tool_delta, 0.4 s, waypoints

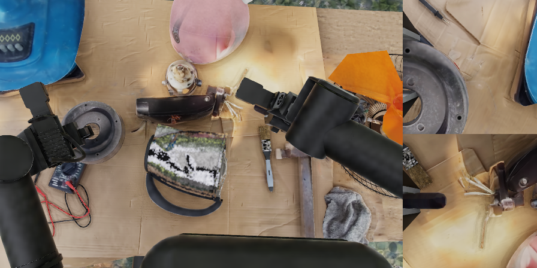R 179 881 265, -8 96 27, 42 -21 88, 18. L -316 883 200, -11 96 25, 91 0 42, 63. Camera 971, 0 97 23, 100 0 0

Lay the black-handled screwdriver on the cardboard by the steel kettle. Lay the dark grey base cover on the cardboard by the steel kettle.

R488449488501504559482 L369457477501499501459
